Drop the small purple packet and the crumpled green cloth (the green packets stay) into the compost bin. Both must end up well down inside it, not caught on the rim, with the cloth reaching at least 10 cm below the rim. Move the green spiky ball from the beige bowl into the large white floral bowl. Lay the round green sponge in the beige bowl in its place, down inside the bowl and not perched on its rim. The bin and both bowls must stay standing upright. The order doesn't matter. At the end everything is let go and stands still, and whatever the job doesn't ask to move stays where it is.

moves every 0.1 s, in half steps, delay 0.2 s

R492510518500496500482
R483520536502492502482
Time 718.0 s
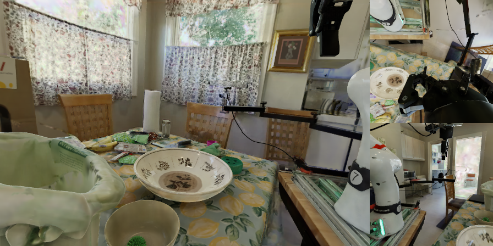C513 R551492305503596472479473406088e667427345

R468536568503484503485
R456550596505478503494
R442566626505472505500
R433576642507468505500
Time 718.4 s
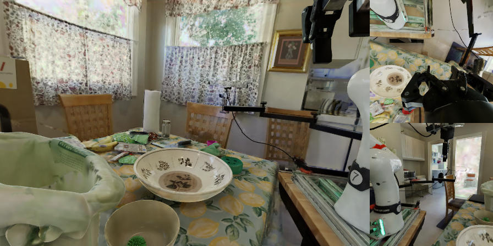C513 R548495311503596473485474405070e664426346

R429582653507466505500
R428584655507464505500
R426584656507464505500
R426584656507462505500
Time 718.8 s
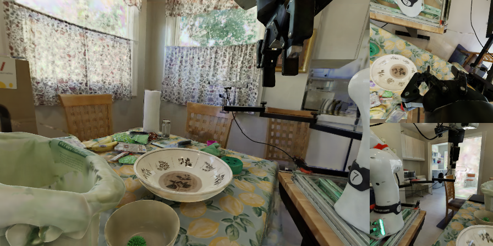C513 R539507332504597477500477403070e655422347

R424580656509462504500
R420578657509462504500
R418578659509462504500
R417578662509462502500
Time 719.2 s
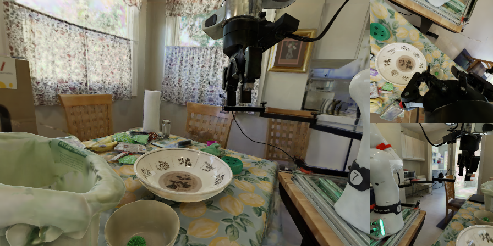C513 R530520354504598481518480404070e640417349

R417580664509462502500
R416582666511462502500
R416582666511462504500
R416584668511460504500
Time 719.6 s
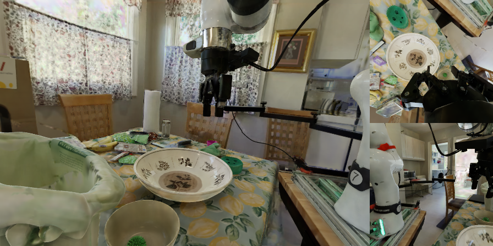C513 R520531376504599484535484408070e621416352

R416584668511460504500
R414584666509462502500
R411584663507462505500
R409584663507462505500
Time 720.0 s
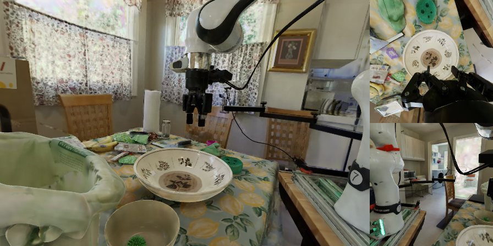C513 R511544399505599491552490415070e601421357

R409586663507462505500
R409586665505464505500
R409586661506464507500
R406586660506464507500
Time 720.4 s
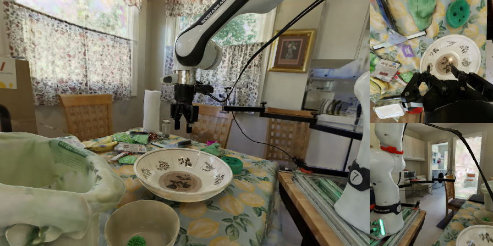C513 R501556421504600496566494425070e582430364

R411578643504466507500
R415570627504470507500
R428554600501476506500
R440540579501480506500
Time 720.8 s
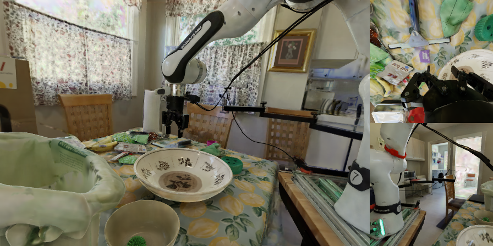C513 R492567442503600500578498437070e570444373

R455520549499488504500
R467506526497492505500
R476496511495496503500
R482492502495496503500
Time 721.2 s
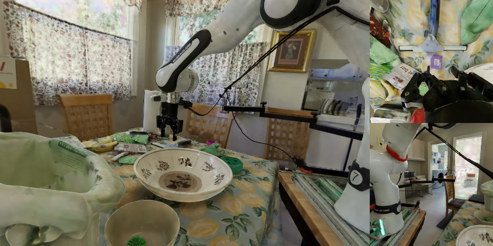C513 R487573452502600503582500442070e564452378

R488492501495498503500
R490494500495498503500
R492496502
R497498503
